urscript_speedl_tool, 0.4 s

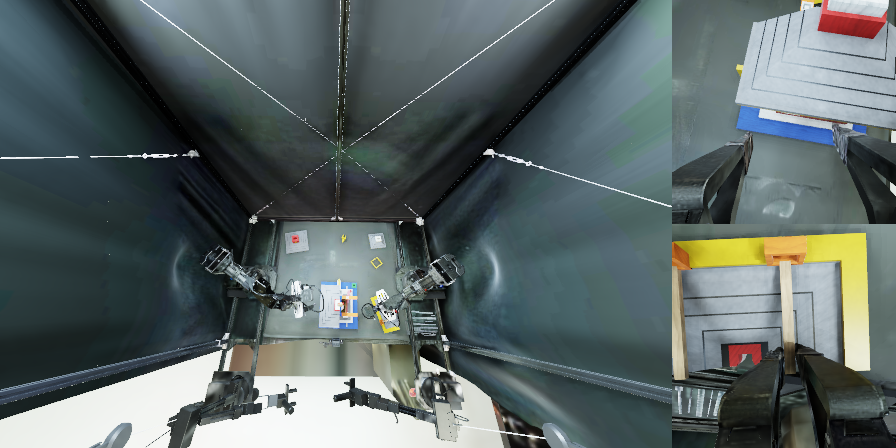R 300 1165 55, 21 97 8, -33 0 94, 7. L -101 987 76, 66 74 13, 20 -1 -98, 60. Camera 1234, 1 90 43, 100 -1 0

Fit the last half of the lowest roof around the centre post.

speedl(in_tool([-0.027, 0.011, -0.040, -0.03, -0.10, 0.03]), a=5) # right
rq_move(255) # right
speedl(in_tool([0.000, 0.000, 0.000, 0.00, 0.00, 0.00]), a=5) # left
rq_move(18) # left
